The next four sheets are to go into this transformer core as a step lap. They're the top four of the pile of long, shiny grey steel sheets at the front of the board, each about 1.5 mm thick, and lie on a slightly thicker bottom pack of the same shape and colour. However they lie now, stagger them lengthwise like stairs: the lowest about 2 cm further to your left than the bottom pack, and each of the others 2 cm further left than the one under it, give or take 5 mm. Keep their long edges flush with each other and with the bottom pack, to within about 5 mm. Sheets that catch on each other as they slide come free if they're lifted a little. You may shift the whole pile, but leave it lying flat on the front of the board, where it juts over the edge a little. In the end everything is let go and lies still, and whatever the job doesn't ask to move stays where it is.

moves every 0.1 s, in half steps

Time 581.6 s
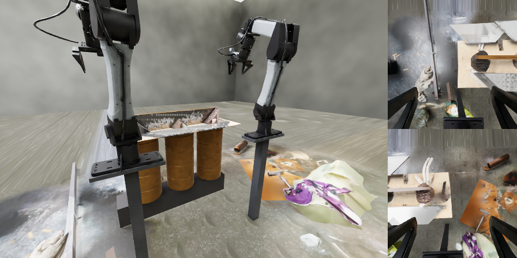C516 R566483498481587546590497543098 L405487415478589539588500548098

R492510488496500505460 L520510507502516501500
R481520476492500509460 L541518514502532501500
R470530461490500512460 L563526522503542503500
R461526451494500516460 L581520532510548503500
R459516449499500517460 L579514533513544506500
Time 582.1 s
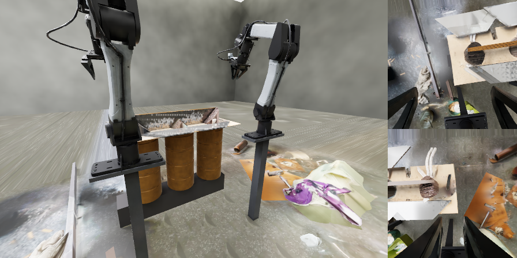C516 R563491492480590539590502543022 L414494417486591539595500532098

R461516451500502518471 L578514535515540504500
R461520456500502518486 L577516536515540504500
R461524459497502519500 L572516535513538503500
R461524459496502517500 L575518535513538503500
R458524459497502519500 L577518536513538503500
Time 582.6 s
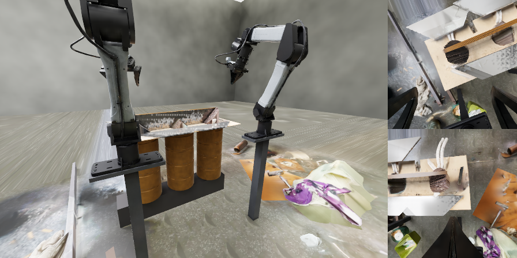C516 R556498483474590535589509544000 L429501422496590543600501509098

R461524459497502519500 L574518534513538503500
R461524459497504519500 L572518535514536502500
R460524461497504519500 L574518537514538502500
R461524462496504517500 L572516535514536502500
R464528465496506517500 L575518535514538502500
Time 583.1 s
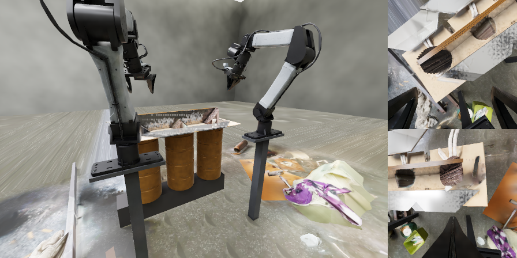C516 R550507474468590530588517544000 L443509428505589544599501485098

R464528465494506519500 L577520536514538499500
R466528466496506517500 L572522535514538499500
R464528465496506517500 L574524537514538499500
R462528465496504520500 L577530539511540499500
R466528469497506519500 L578530538510538498500
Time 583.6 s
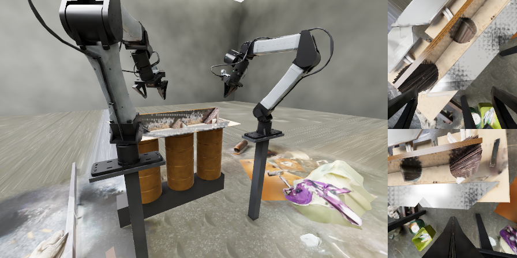C516 R545515467463589525587524543000 L456515432514588545594503466098

R465528470497506519500 L578534538510540498500
R462528470496506517500 L578534538510540498500
R464528472496506517500 L577532536510540498500
R465530473496508517500 L580536536510540498500
R465532473497508519500 L581540535511542496500
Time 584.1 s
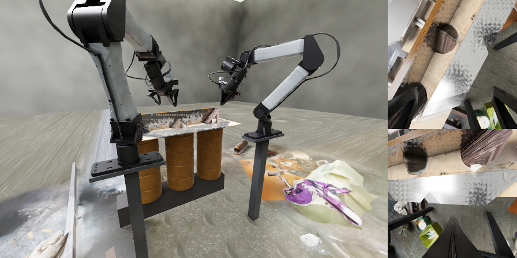C516 R538526458457588518585533542000 L471524438524588541583504444098

R467528477497508519500 L576538531511540496500
R467530480497508519500 L576542531511542496500
R466530481499508520500 L579544530511542496500
R466530481500508518500 L576544528510542495500
R465532483500508518500 L571552524510542495500
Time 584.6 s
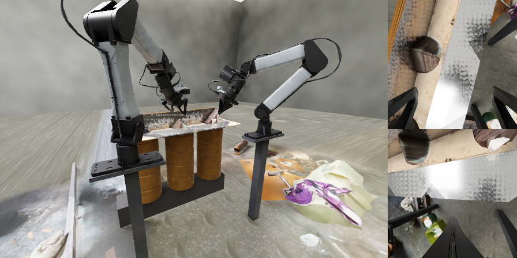C516 R534535451452587513583539540000 L482534442532587537569505428098

R465530489499508520500 L566552522510542495500
R468528491500508518500 L561552518510540495500
R473514498501508517500 L549536513510532495500
R473508501503506515500 L533530504508526494500
R478510505502506513500 L518526500507522495500
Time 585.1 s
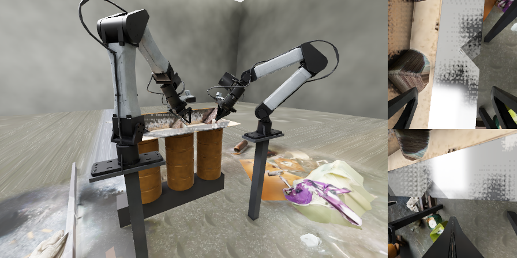C516 R531543447446584511580546537000 L489544445538587532555507417098

R482514503502506510500 L512530495504520495500
R485514503504504508500 L510530495504516495500
R485510503504504508500 L510526495502514494500
R488508505505504507500 L508520496502512494500
R488506505503504505500 L507518498502512494500
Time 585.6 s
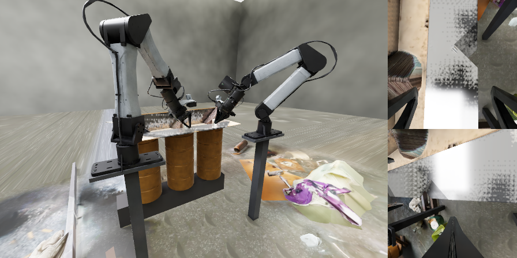C516 R529547446444582511579549536000 L490549443540586530549508413098

R488506505503504505500 L504520498502510494500
R489508504505504504500 L503522497501510496500
R492506504505502504500 L504516498501508496500
R493500505505504504500 L506510500501508496500
R494494508505504504500 L506504500500506494500
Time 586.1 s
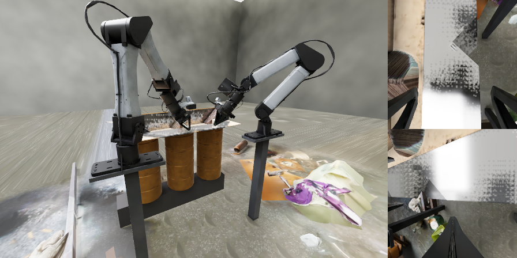C516 R529550445444582510579549536000 L490552443541586530547508412098

R495494509505504504500 L506504500500506494500
R495494509505502504500 L504504498498506496500
R495494509505502504500 L504504498498504496500
R496496507 L504504498
R499498504 L504502498
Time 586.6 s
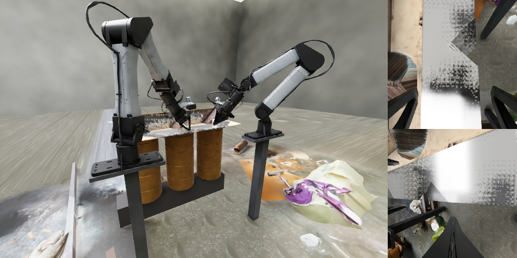C516 R528549446443581512579550536000 L490552443543586529545507411098

hold
hold
hold
hold
hold
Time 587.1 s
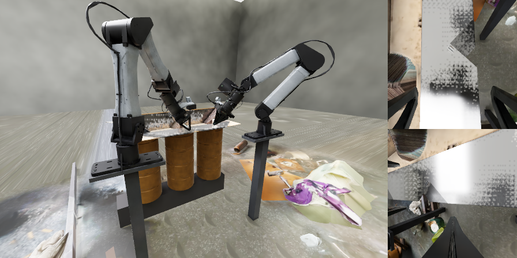C516 R528549446443581513579550536000 L491552443544585529545507411098

hold
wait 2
L512500473
L527500447
L529494444
L538476446507498498500
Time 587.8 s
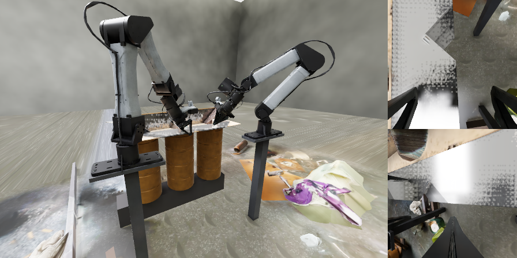C516 R528549446443581513579550536000 L493556434544587524543504410098

L535466459510494498500
L532472456508492499500
L522478474508492499500
L517480483508490499500
L514480486508490499500
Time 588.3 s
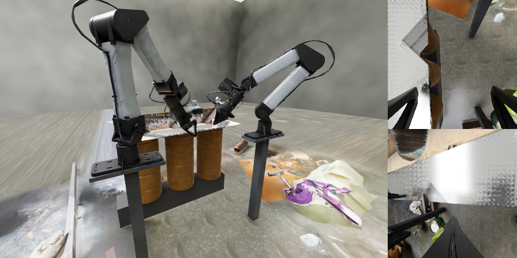C516 R528549446443581513579550536000 L498555425544586525542505409098

L517478483507492498500
L517476486507492498500
L512478492507492498500
L512478492508492499500
L512480492508492499500
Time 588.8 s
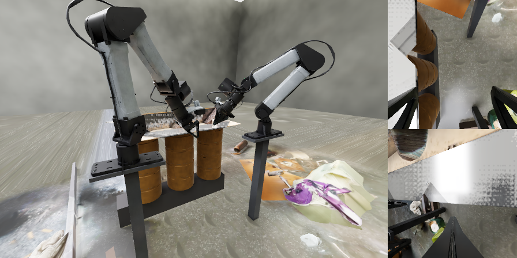C516 R528549446443581513579550536000 L500555421543587525542505410098

L512478492508492499500
L510478495507492498500
L507478501507492498500
L505480504507494498500
L503480505508494499500
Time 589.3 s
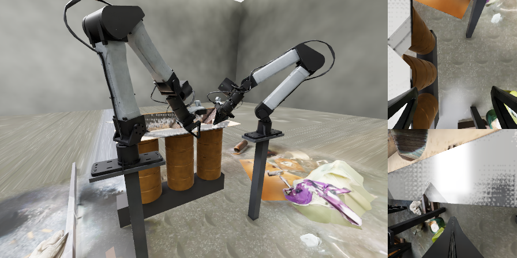C516 R528549446443581513579550536000 L501555419543587525543505410098

L503480505508494499500
L503480505507496498500
L505480507507496498500
L503484505507496498500
L503490503
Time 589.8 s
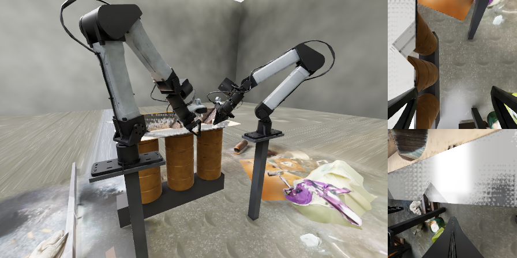C516 R528549446443581513579550536000 L502553420543586528545507411098

L503494503
L500498503
hold
hold
hold
R494502498 L482500524
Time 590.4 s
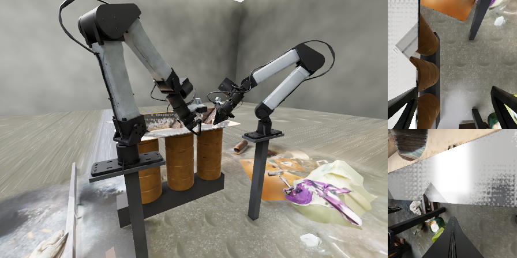C516 R528549446443581513579550536000 L502552420543585529545508411098

R490504497 L464500548
R487506494503498500500 L454500563498500499500
R484508497 L453500570
R484508500 L465496560500510497500
R486508504 L470498548497512497500
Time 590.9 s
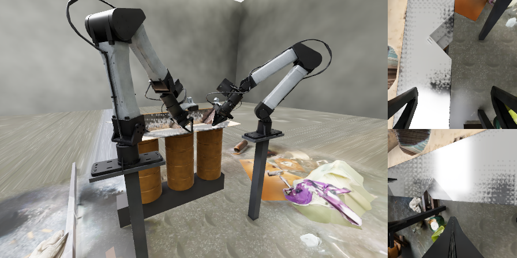C516 R526550444443581511578550538000 L492552433541585534551509415098

R488504505504504501500 L476500535497514497500
R489504507 L486502520494514498500
R492504506 L487506510493512499500
R495506506 L486506504491512498500
R496506505 L485506505490510499500
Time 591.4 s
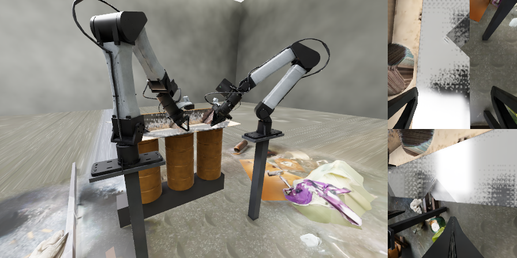C516 R524550443442580512577551538000 L488551438542584534550510414098

R496506505 L486506504490508499500
R498506506503502500500 L487506502490508499500
R496506507 L487508500491508498500
R496506507 L486508501490508497500
R496506507 L490508499490508497500
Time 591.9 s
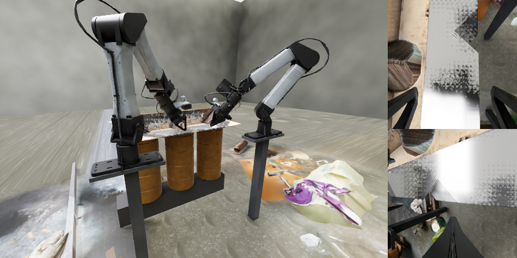C516 R524550443441580512577551538000 L485551440542584535550511414098

R498506506 L496508499488508498500
R498506506 L500506494490508499500
R500506506 L501506493491508498500
R500506506 L502508491491508498500
R500504506 L502508491491508498500
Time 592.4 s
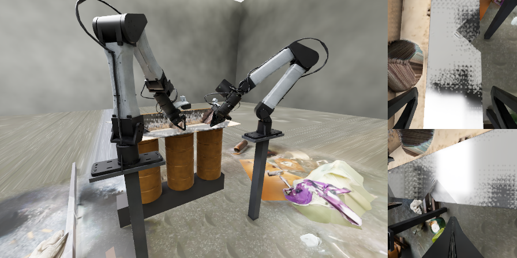C516 R524551444441580512577551538000 L484551441543584534549510413098

R499502504 L502508491491506498500
L501506493491506498500
L500502494493504499500
hold
hold
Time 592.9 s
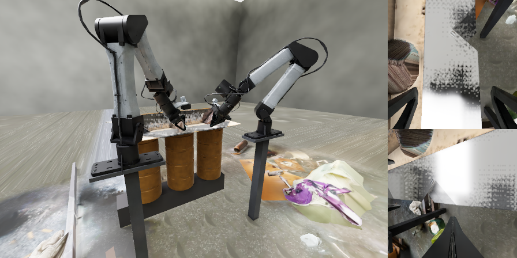C516 R524551444442580513578550538000 L484552440544585529546506412098

L500502497
hold
hold
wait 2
R499518502 L499508502504498501500
R499532502 L500512500506498502500
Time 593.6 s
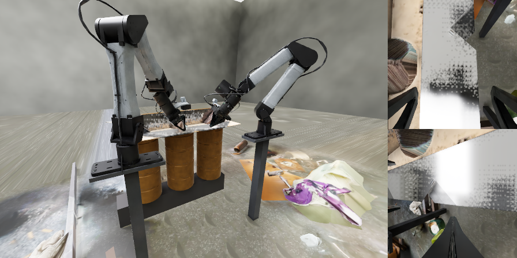C516 R523552444442580513578550538000 L484552440544585529546506411098

R499542502 L500518500507498504500
R499532502 L498520499507498504500
R492518504 L496522502507498504500
R489514504502500507500 L496520505509498505500
R492516504 L496522505509498505500
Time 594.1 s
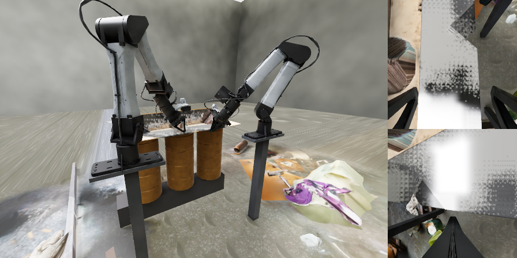C516 R524559444443581513578549538000 L484554439544585530546507412098

R495514503 L496520502509498505500
R494506508 L494518508507498504500
R494500508 L491516513507498504500
R495500509 L490514515507498504500
R497498510 L493510515507500504500
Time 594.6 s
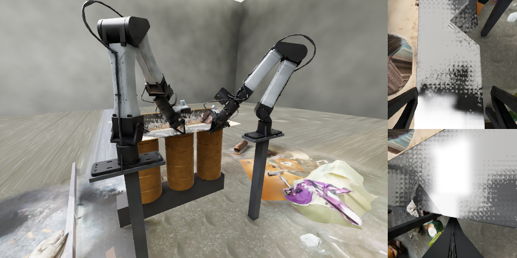C516 R523560445442580514578550537000 L484556440544585530546507411098

R496498507 L493504515507498504500
R495498503 L493502515507498504500
R494496498500494500500 L494500513509498502500
R493496496499494502500 L494498513509498502500
R493494496500494503500 L496498515509498502500
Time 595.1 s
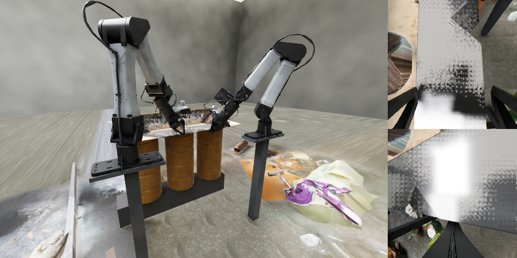C516 R523561446443581515579549537000 L484557440544585530546508411098

R493494496500494503500 L497498513509498502500
R494494498 L495500512507500504500
R494494498 L495502506
R494494498 L496502502
R494494498 L497504497
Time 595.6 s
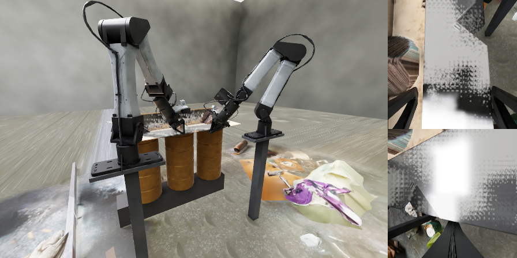C516 R523561446443581514578549539000 L483556442543584533546511412098

R494494500 L498504496
R494494500 L500504494
R496496502 L500504494
R496496502 L500504494
L500502497
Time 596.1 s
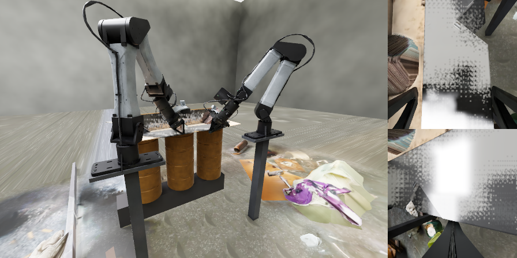C516 R522560446442580513578550539000 L483557442542584533546512412098

hold
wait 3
L501504498497500497500
L500510497495498496500
L501514496491498495500
L503514497490500494500
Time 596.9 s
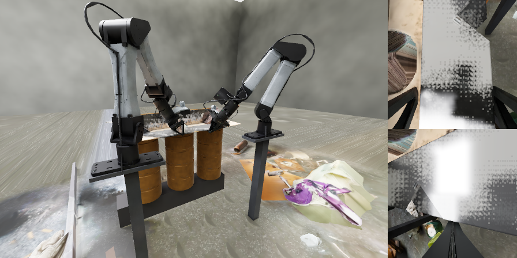C516 R522560446442580514577550539000 L482558441542585532546510412098

L505508497492500494500
L508500499495500493500
L509492502498502493500
L509492502498502493500
L509492502498502493500
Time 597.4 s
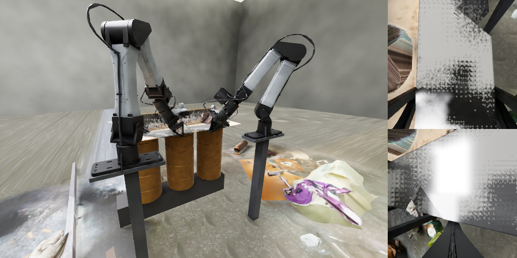C516 R522560446442580514577550539000 L482560441542586530547508412098

L509492502497502495500
L509492502
L506492502
L503496500
L501500496
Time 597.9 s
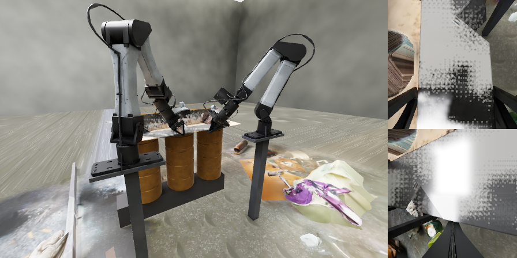C516 R522560446442580514577550539000 L483559442544585530546507412098

L498502496
hold
hold
hold
hold
L499498502
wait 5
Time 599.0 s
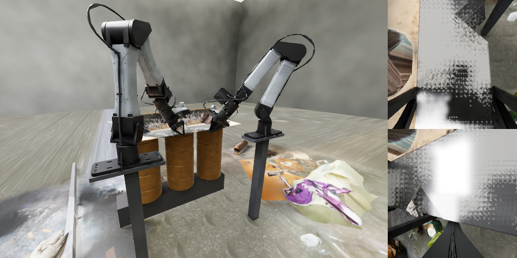C516 R522560446442580514577550539000 L483559441544585528546506411098

L499498502502500501482
L499498502502500501482
L500500500500500500490
L500500500500500500490
L500500500500500500490
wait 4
L497500495
L491500489
L483502486
L476502479
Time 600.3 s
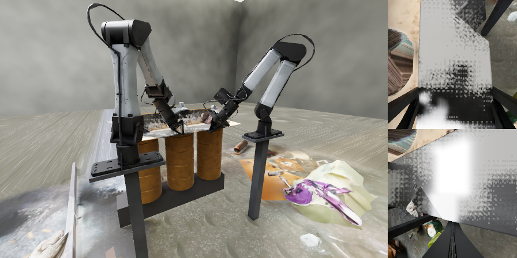C516 R522560446442580514577550539000 L482559441544585528546506411092

L468502476
L465502473
L471502475
L475502476
L475502476500500503490
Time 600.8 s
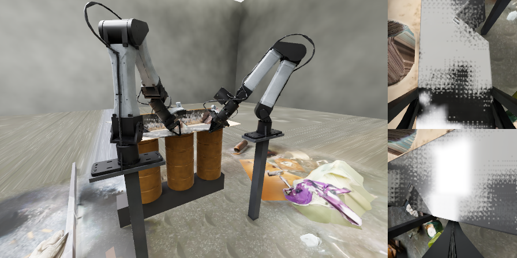C516 R522560446442580513577550539000 L479559440545584529546506411092

L474502475
L477502478
L478502479
L477502481
L479502482
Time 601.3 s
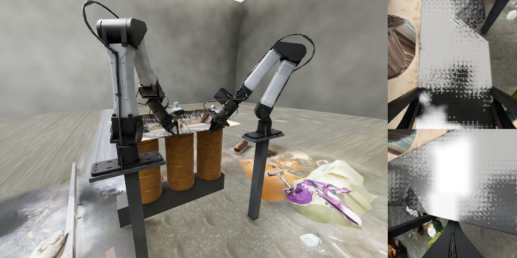C516 R522560446442580513577550539000 L476559439546584529545506411092

L480502483
L483502486
L486502486
L486502486
L486502486
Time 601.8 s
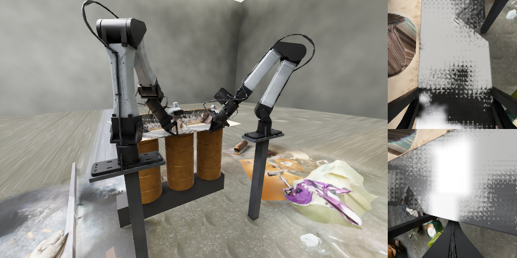C516 R522560446442580513577550539000 L476559439546584529545506411092

L486502486
L489500488
L494502492
L497500495
L498502496
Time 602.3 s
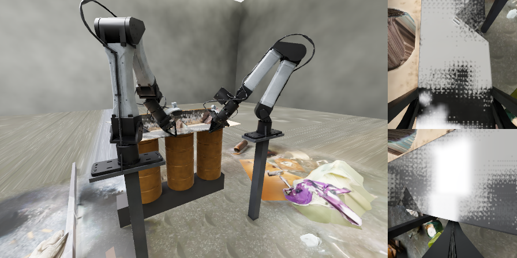C516 R522560446442580513577550539000 L474559437545584529546506411092

hold
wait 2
L497500497500502500490
L494500498
L493500496500504500490
L491502498
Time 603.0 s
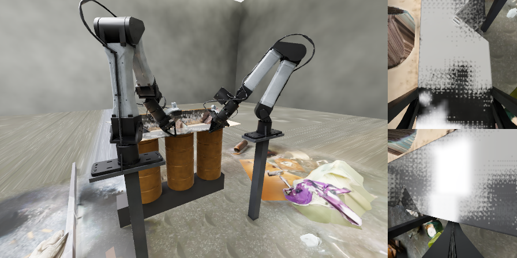C516 R522560446442580513577550539000 L474559437545584529546506411092

L492500501
L493500502
L496500502
L497500503
hold
hold
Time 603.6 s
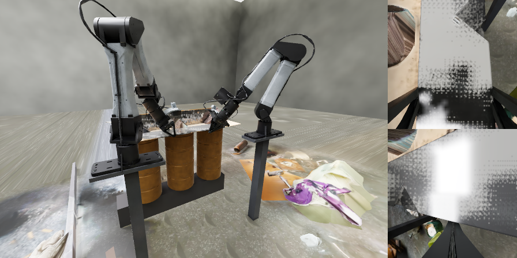C516 R522560446442580513577550539000 L473559436545584529545506411092

hold
hold
hold
hold
hold
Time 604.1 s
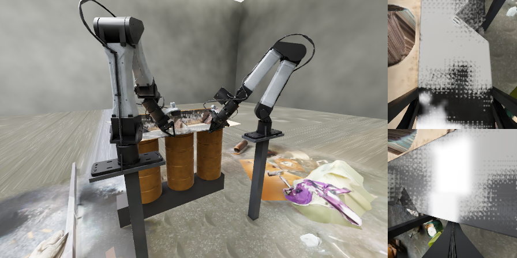C516 R522560446441580513577550539000 L472559436545584529545506411092

hold
hold
hold
hold
R499500504 L502500501500502500514
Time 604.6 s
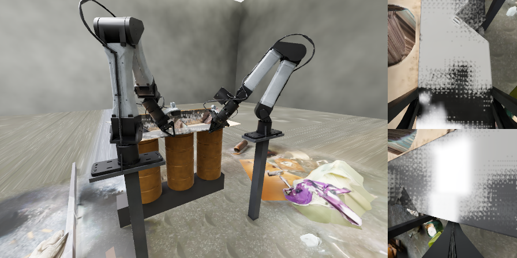C516 R522560446441580513577550539000 L472559437545585528545506411092

R498500509 L500500500500500500508
R496500507 L500498500501500498506
R496500507
R495496503 L502498501500494497500
R495494503 L504496501498490496500
